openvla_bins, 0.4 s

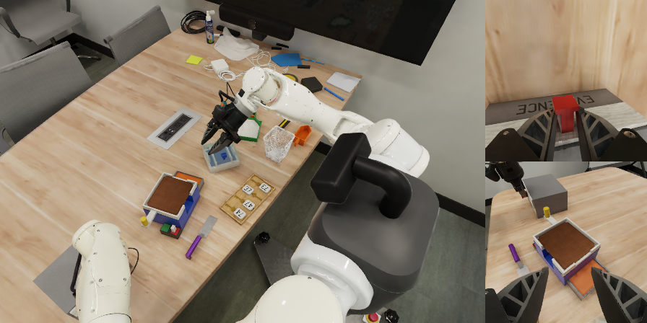R -105 -47 960, -66 71 25, -52 -67 53, 42. L -389 352 836, -29 68 67, -54 46 -71, 19. Camera 956, 1 -63 -78

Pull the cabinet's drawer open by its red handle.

128 128 128 128 128 128 119 137 132 124 129 128 128 0
